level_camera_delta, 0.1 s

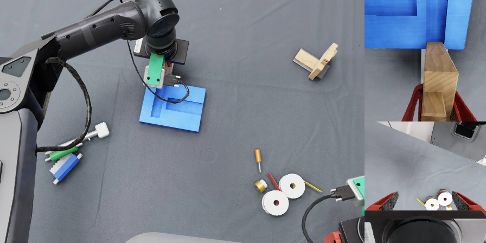R 305 727 -40, -2 99 -10, -97 -4 -23, 98. L -41 853 337, 1 100 1, -98 1 19, 20. Camera 921, 0 97 22, 100 0 0

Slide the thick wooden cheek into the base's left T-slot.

R500500500 L498500497500499500480
